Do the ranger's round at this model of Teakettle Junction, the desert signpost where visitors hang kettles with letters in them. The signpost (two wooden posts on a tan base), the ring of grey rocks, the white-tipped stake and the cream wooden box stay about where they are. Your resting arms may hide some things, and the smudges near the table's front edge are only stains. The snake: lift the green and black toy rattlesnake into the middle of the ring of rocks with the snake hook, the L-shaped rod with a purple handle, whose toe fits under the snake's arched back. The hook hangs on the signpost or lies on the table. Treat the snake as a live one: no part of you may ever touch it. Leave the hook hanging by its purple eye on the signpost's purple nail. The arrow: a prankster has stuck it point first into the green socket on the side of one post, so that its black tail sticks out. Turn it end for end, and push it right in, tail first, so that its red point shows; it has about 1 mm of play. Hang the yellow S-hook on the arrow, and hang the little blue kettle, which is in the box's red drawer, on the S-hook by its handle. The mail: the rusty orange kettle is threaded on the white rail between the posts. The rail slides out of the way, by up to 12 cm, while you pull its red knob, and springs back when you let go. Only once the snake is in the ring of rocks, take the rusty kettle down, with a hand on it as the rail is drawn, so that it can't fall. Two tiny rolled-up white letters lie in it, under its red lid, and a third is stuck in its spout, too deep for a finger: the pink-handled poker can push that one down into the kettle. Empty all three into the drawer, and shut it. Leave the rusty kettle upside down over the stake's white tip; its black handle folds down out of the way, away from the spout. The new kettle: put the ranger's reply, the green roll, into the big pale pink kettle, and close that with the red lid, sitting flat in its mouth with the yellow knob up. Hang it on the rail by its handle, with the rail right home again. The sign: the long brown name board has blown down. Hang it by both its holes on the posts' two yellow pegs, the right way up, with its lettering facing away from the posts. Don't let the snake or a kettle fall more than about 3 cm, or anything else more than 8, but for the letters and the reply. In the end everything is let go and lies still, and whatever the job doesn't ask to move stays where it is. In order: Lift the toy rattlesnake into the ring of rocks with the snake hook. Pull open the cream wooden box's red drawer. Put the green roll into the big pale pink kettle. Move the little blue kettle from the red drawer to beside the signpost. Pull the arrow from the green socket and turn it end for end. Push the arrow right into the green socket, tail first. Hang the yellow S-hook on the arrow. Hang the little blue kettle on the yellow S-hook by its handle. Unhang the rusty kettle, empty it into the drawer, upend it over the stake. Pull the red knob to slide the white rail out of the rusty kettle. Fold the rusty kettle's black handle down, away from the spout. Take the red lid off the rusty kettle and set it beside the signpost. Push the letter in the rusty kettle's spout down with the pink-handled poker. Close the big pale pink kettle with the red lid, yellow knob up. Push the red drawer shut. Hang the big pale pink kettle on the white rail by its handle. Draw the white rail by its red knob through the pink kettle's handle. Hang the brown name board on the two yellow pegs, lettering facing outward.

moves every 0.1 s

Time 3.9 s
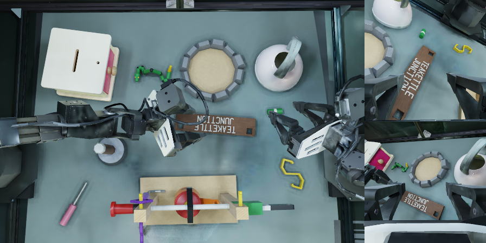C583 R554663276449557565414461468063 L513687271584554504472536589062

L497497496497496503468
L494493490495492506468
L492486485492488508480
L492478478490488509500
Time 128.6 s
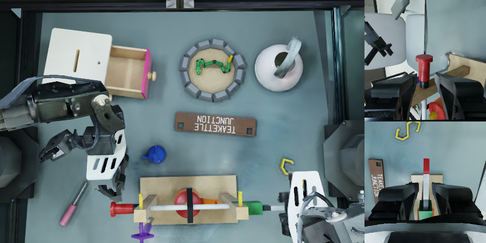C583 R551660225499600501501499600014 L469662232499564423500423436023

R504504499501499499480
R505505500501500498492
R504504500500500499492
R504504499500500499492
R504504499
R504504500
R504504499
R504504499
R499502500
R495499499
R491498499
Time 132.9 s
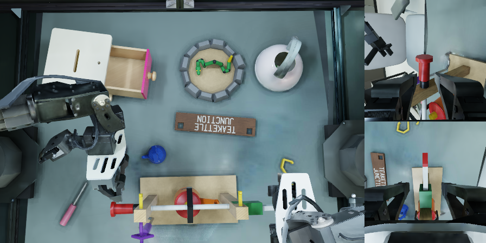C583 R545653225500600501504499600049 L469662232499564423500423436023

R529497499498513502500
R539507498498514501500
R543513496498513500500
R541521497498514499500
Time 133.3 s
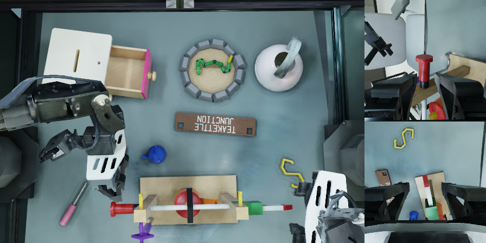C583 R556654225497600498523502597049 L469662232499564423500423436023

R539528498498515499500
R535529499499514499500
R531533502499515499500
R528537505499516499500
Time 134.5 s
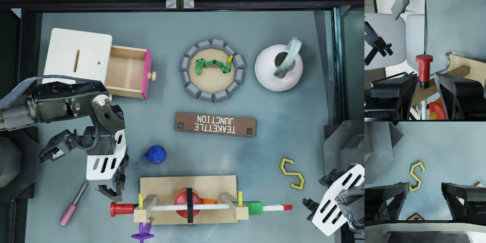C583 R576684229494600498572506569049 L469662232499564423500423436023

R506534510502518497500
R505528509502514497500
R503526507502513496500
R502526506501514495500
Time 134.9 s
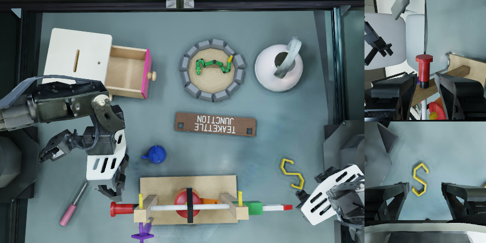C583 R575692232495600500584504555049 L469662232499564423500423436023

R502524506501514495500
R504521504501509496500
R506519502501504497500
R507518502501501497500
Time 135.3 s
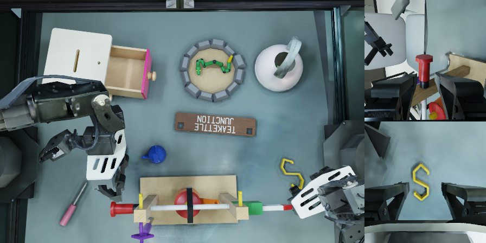C583 R574697232497600500588503547049 L469662232499564423500423436023

R507516502
R506515502
R506514502
R507514502
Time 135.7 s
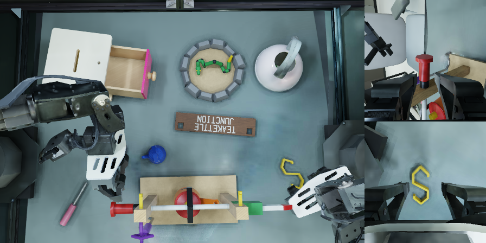C583 R574700232497600500588502547049 L469662232499564423500423436023

R507512502
R507509503
R507507502
R507506502
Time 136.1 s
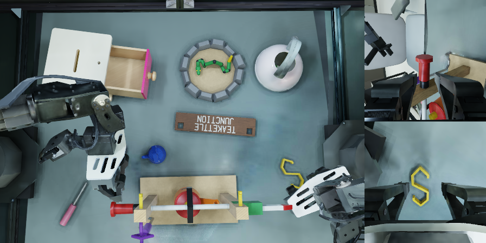C583 R574702232497600500588502547049 L469662232499564423500423436023

R507506502
R507506502
R508506503
R509506503
R508506503
R507505502
R507505502
R507505502
R507505502
R507505502
R507505502
R507505502
R507505502
R507505502
R509512503501502497500
R509517503501502497500
R508519503
R507514503
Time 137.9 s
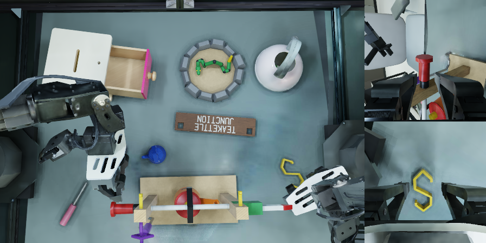C583 R575706233499600501589501546049 L469662232499564423500423436023

R507512503
R507511502
R507512503
R507512503
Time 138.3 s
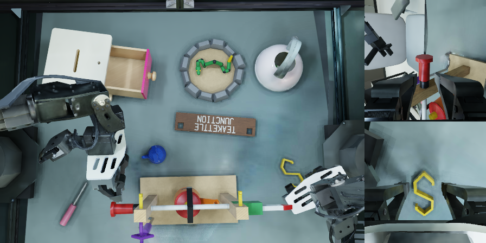C583 R576708233499600501589501546049 L469662232499564423500423436023

R507512503501501497500
R507511503501501497500
R507508503
R506505502
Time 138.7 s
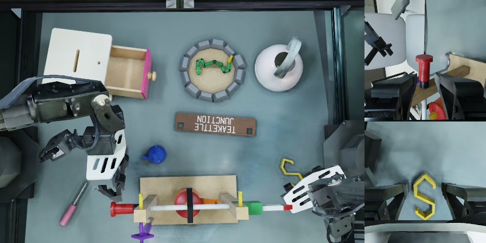C583 R576711233500600501589500546049 L469662232499564423500423436023

R506504502
R506504502
R506503502
R506503502
R506504502
R507504503
R506503502
R505503502
R506503502
R506504502
R506504502
R506504502500501499460
R506503502500501499460
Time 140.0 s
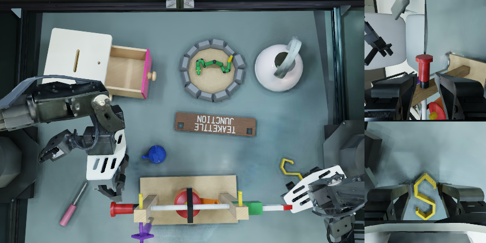C583 R576711233500600501589500545036 L469662232499564423500423436023

R506503502500501499463
R506504502500501499467
R505503502500501499467
R506504502500501499467
R506504502
R505503502
R505504502
R506504502
R506488502
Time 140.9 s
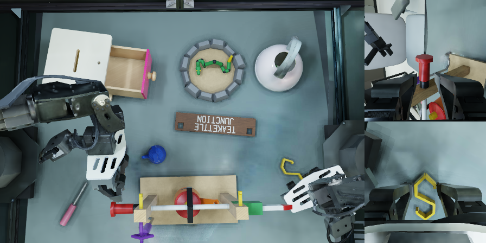C583 R576710233500600501589500545034 L469662232499564423500423436023

R506473502
R503463499502500505490
R499460496503500512490
R496460491504498518490
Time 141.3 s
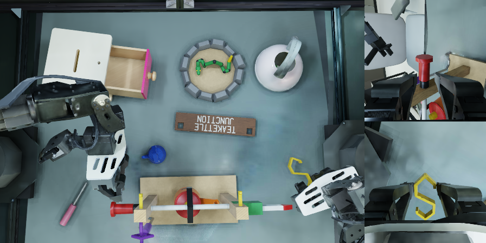C583 R577699233491600504590506543034 L469662232499564423500423436023

R494460490504497520490
R492459488503497522490
R491459487502497522490
R490459487502497522490
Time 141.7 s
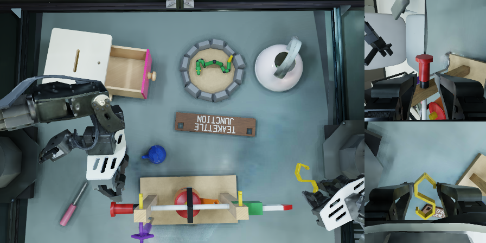C583 R575685230467594507585527545034 L469662232499564423500423436023

R489459486502497522490
R489460486502497523490
R488460485502496523490
R487461484502496523490
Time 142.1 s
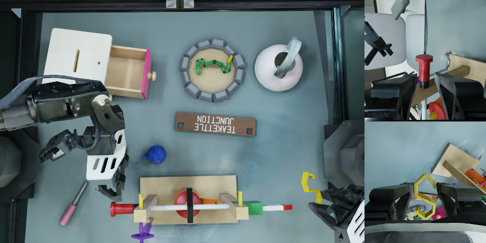C583 R571672226443582509575547548034 L469662232499564423500423436023

R485463484501497523490
R482466481501497523490
R480469479502498523490
R478473478502498523490
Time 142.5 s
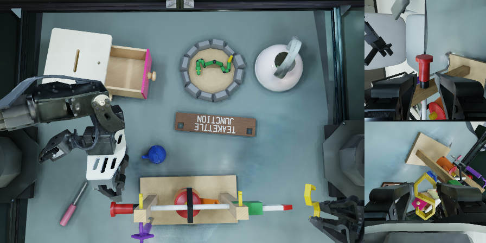C583 R565661220424564509559564550034 L469662232499564423500423436023

R476476477502497523490
R473479478502497523490
R470484479502497523490
R468489483503496523490
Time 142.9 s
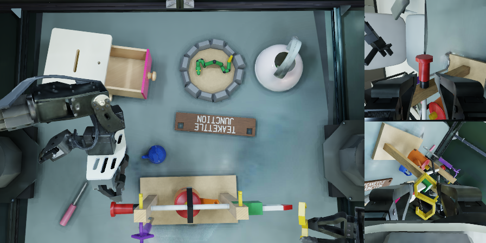C583 R556654213409541508539576552034 L469662232499564423500423436023

R466494487504496523490
R467496490504496523490
R470497491504496522490
R480498494503496515490
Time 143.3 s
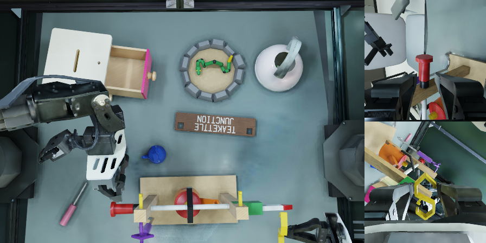C583 R546652210402519506519582554034 L469662232499564423500423436023

R485498495503495515490
R486498495503495517490
R490503501503497513490
R496506505503498506490
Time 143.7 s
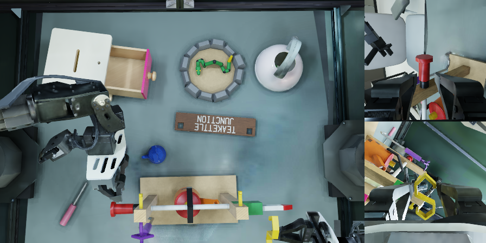C583 R541652209400502502503582556034 L469662232499564423500423436023

R500507506502498502490
R501507506
R501508507
R501508507
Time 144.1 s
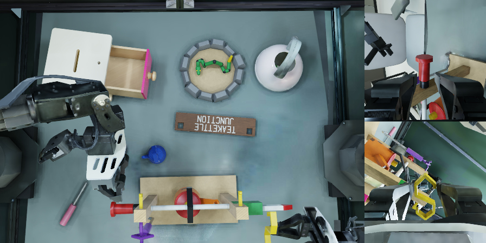C583 R541655211400501501502582557034 L469662232499564423500423436023

R501508507
R501505505
R501503503
R502501502
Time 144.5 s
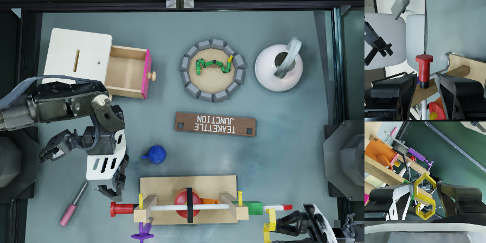C583 R541656212400501501502582557034 L469662232499564423500423436023

R501501503
R501501502
R501501502
R501501502
R501501502
R501501502
R502501501
R502501501
R501501502
R501501501
R502501501
R502507506
R503513511
R503516513501500502490
R502516513502500502490
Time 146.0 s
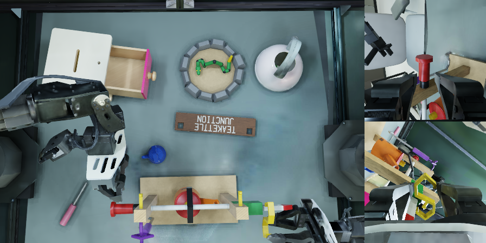C583 R541660215400500502501582557034 L469662232499564423500423436023

R502516510505500501490
R502515507506500501490
R502513505508499500490
R502511504509499500490
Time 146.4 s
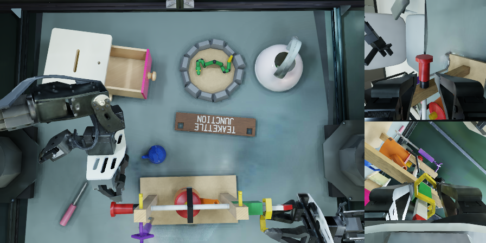C583 R541665216400500502501578562034 L469662232499564423500423436023

R502508506511499500490
R502507507514500501490
R501506507515500501490
R502505507516500501490
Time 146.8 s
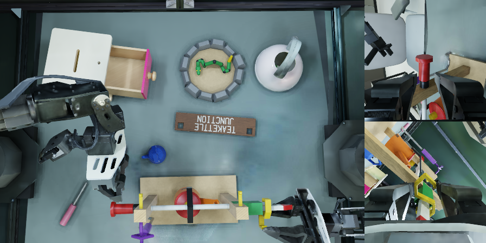C583 R541667217400500502501570572034 L469662232499564423500423436023

R502504507516499500490
R502505507516499500490
R502506508516500500490
R502505508516500500490
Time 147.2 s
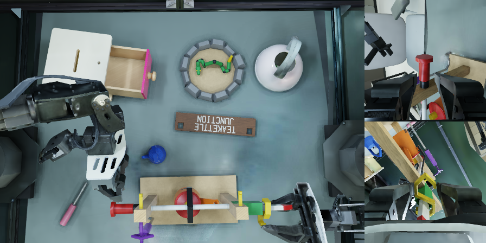C583 R541668219400500502501553585034 L469662232499564423500423436023

R502504508516499501490
R502504508516499501490
R502505508517500500490
R503504508516500500490
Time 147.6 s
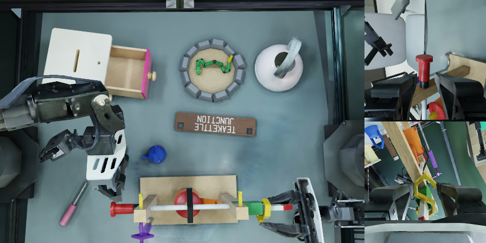C583 R541670220400499501501539592034 L469662232499564423500423436023

R503504509516500500490
R503504510516499500490
R502504509515500500490
R502504509514500500490
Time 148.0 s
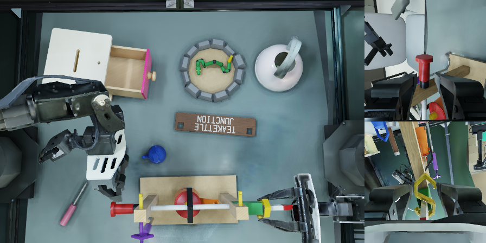C583 R541671222400500501501520598034 L469662232499564423500423436023

R503503506509499500490
R503501505505499500490
R503501503
R503501504
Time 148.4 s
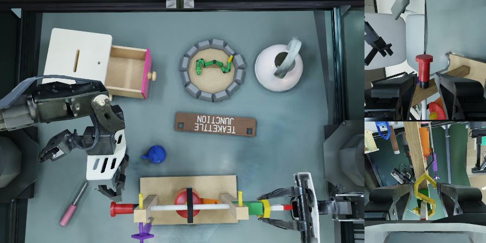C583 R541671222400499501501516599034 L469662232499564423500423436023

R503501504
R503501504
R503500504
R503500503
R503500504
R503500503
R503500504
R503501504
R503501504
R503500503
R503500503502500500529
R503501504502500500529
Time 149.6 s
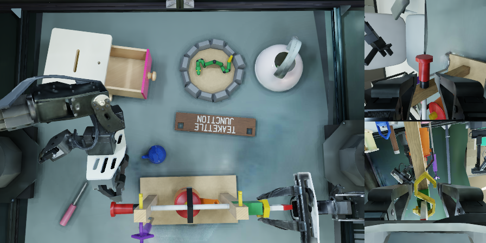C583 R541671222400500501501515599036 L469662232499564423500423436023

R503501504502500500525
R503500503501500500506
R503500503
R503501503
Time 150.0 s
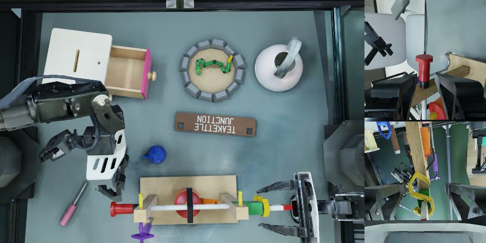C583 R541671223400499501501515599061 L469662232499564423500423436023

R503500502
R514500503
R524500505
R525502505496499496500
R519505509491500493500
